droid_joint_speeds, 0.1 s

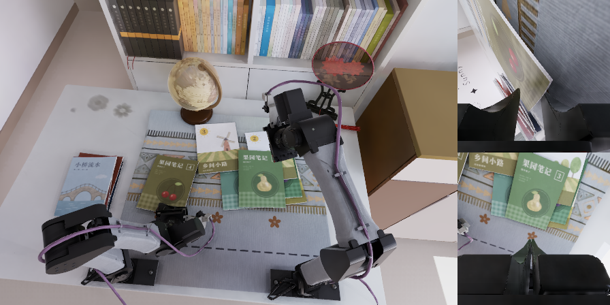R joints 23 89 103 -75 1 1, 301 -155 280, 44 17 -88, 37 -93 0, 0. L joints -63 84 18 -5 -51 27, 205 193 21, 79 18 -59, -59 -7 -80, 29. Camera -100 -35 966, 50 2 -87, 7 -100 2

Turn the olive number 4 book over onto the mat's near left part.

[0.00, 0.00, 0.00, 0.00, 0.00, 0.00, 1.00, -0.18, -0.03, 0.03, -0.34, -0.05, -0.35, 0.66]
